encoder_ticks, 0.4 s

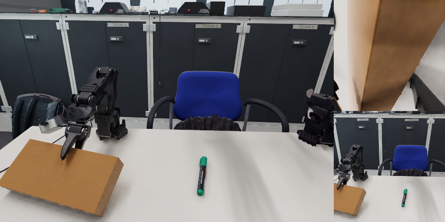R joints 15 -36 57 35 14, 201 -51 60, 53 -14 -84, -84 1 -53, 68. Camera 640 161 387, -91 5 -41, 5 100 1
2214,1641,2701,2450,2213,68

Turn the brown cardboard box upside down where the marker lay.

2198,1599,2829,2343,2402,103
